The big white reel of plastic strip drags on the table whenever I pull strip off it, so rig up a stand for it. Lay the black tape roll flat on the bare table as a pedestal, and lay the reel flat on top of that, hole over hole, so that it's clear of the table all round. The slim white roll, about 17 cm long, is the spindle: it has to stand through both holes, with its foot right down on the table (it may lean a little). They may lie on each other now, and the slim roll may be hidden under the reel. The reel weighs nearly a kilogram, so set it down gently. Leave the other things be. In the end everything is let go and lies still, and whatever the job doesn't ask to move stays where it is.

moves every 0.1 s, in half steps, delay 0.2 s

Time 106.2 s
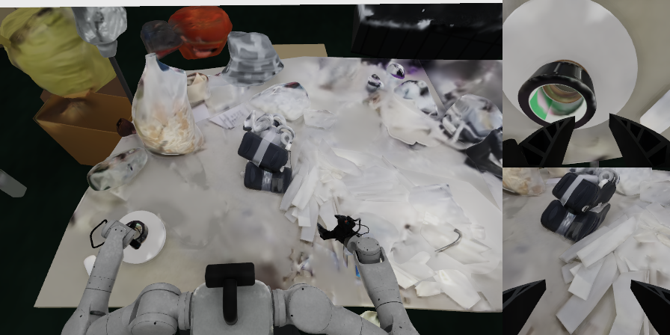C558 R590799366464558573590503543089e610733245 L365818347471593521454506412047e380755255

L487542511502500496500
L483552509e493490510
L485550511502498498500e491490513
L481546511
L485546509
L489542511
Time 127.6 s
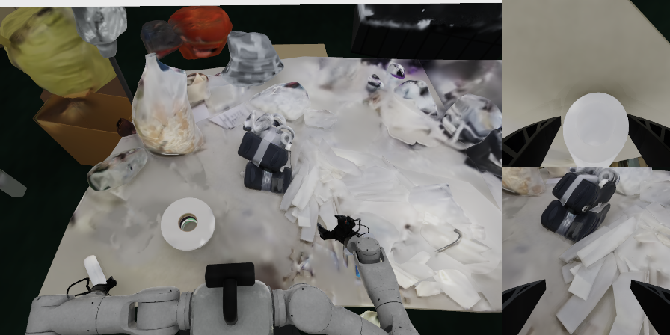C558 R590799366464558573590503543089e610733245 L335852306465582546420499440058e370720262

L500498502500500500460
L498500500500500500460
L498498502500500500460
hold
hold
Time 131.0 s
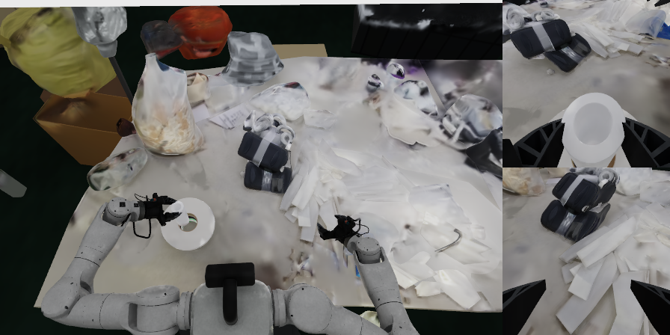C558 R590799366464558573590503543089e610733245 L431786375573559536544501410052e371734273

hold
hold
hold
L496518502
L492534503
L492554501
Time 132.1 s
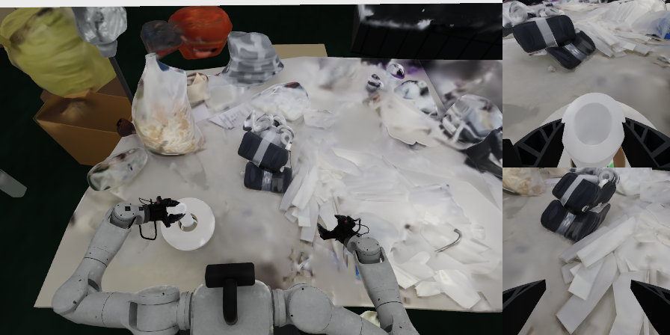C558 R590799366464558573590503543089e610733245 L431801376573557537545501411052e374743276

L502566498e518546505
L502564498e520546506
L504548498
L502532498
L500522500
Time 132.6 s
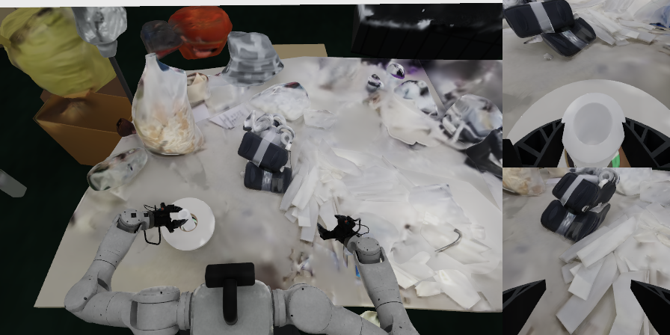C558 R590799366464558573590503543089e610733245 L431816376573557537545500411052e377751277

L500520500
L502520498
L502520498
L502514500
L500510498
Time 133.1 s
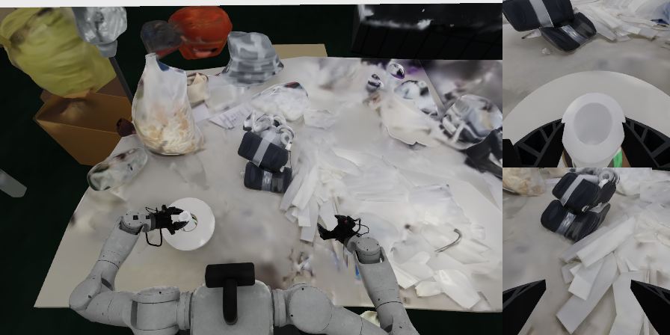C558 R590799366464558573590503543089e610733245 L431820376573557537545501411052e379753278

L498508498
L498508498
L498508498
L498508496
L496508496
L498506498
L498506498
L498506498
L498506498
L498506498
L496506498
L496506498
L496506496
L498506496
L498506498
L498506498498500500538
L498506496498500500538
L498502498500500500532
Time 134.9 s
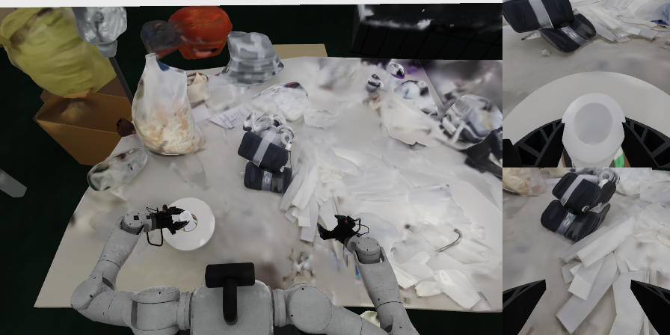C558 R590799366464558573590503543089e610733245 L431821377574557537545500411057e379754278

L504492502502500498513
L502492502
L502494502
hold
hold
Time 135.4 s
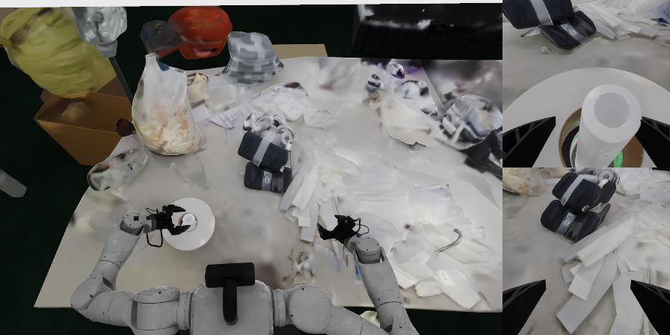C558 R590799366464558573590503543089e610733245 L431822376573557537545500411089e379753277

L488480495
L477464488
L457452483
L450446478498500504500
L417466480486496525500
L389486483477494542500
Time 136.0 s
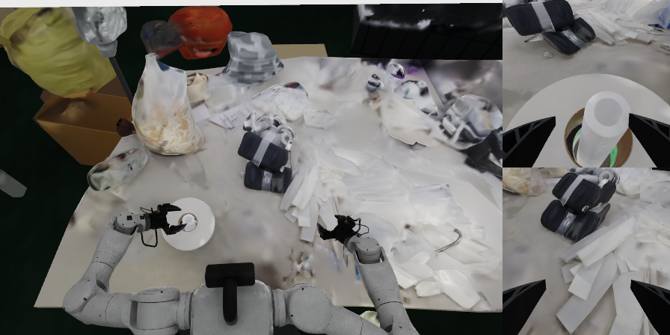C558 R590799366464558573590503543089e610733245 L425812373574557537545500411089e376747275

L373488488474494550500
L366490492474492552500
L374488494476492550500
L386488497478492546500
L418490502483494533500e506508525
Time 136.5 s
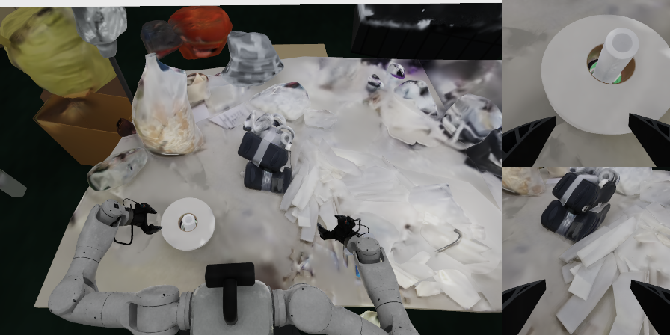C558 R590799366464558573590503543089e610733245 L394812368539589521551498414089e373738276

L446492504490496521500
L476496504495498510500
L494498502
hold
hold
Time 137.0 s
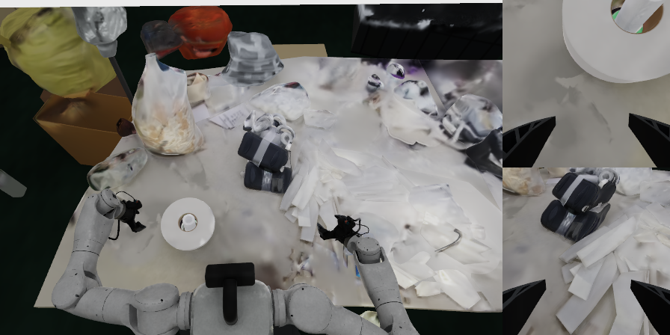C558 R590799366464558573590503543089e610733245 L381810368522597514553500415089e373738280

hold
hold
hold
hold
hold
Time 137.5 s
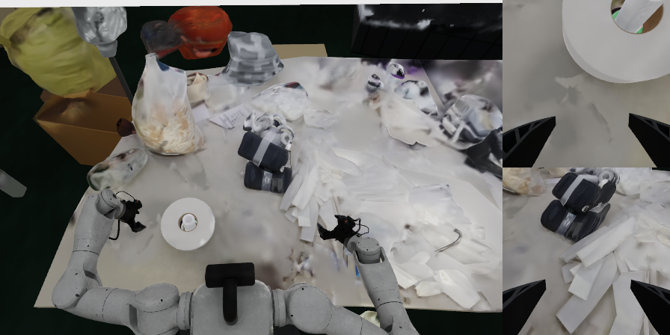C558 R590799366464558573590503543089e610733245 L381810367522597514553500415089e373738280

hold
hold
hold
hold
hold
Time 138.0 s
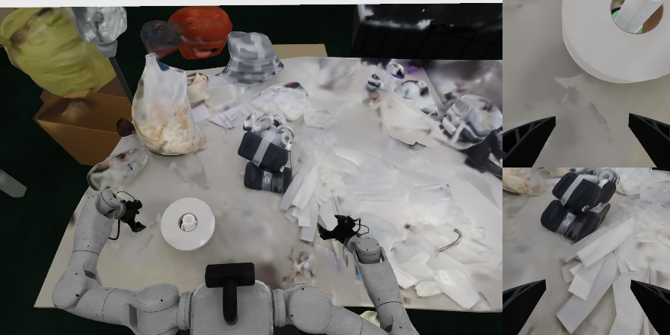C558 R590799366464558573590503543089e610733245 L381810367522597514553500415089e373738280

hold
hold
hold
hold
hold
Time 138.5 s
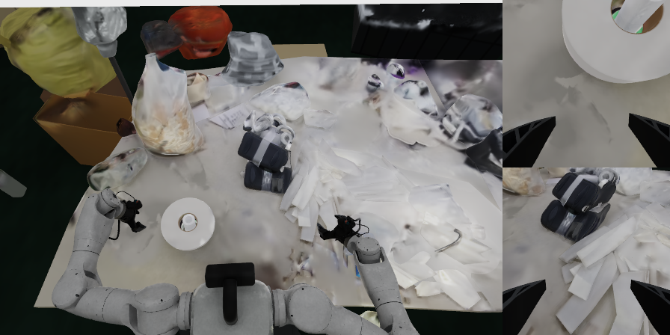C558 R590799366464558573590503543089e610733245 L381810367522597514553500415089e373738280

done
